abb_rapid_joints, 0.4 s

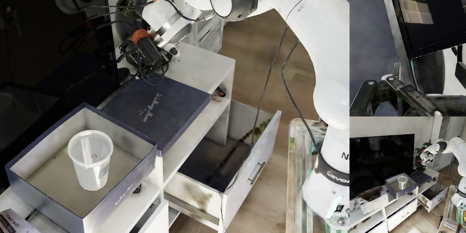R joints -42 64 2 -74 69 142 18, 653 -440 590, 66 21 -72, 71 -50 50, 78. Camera 218 695 1490, 16 -72 -68, -98 -22 0
MoveAbsJ [-42.3,64.0,2.2,-74.2,69.2,142.1,18.3], vmax, fine, tool0;
g_MoveTo 77.7;

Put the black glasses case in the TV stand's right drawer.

MoveAbsJ [-39.7,74.2,-0.5,-59.0,64.8,140.2,30.3], vmax, fine, tool0;
